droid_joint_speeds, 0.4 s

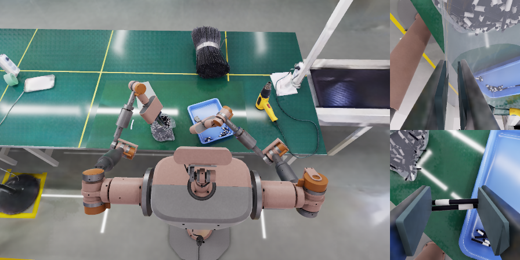R joints 144 -93 -138 -82 36 85 19, 479 40 147, 37 40 -84, 62 -78 -9, 38. L joints -127 -86 112 -87 -52 119 -112, 481 236 172, -26 -40 -88, 93 -36 -10, 8. Camera -189 6 1354, 47 3 -88, 3 -100 -1

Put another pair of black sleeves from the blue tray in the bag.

[0.20, -0.20, -0.02, 0.22, 0.19, -0.33, -0.41, 0.66, 0.00, 0.00, 0.00, 0.00, 0.00, 0.00, 0.00, 0.96]
